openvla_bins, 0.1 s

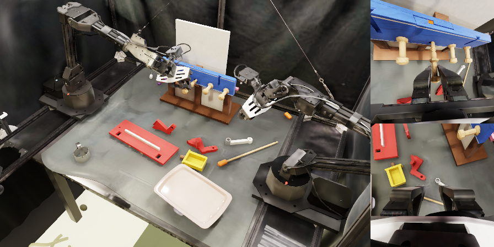R 196 -31 983, -39 31 87, 72 -49 50, 24. L 9 -145 1176, 58 31 76, 80 1 -61, 12. Camera 855, 0 -74 -68

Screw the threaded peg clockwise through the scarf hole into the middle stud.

128 128 128 128 128 128 105 129 127 129 128 128 128 0
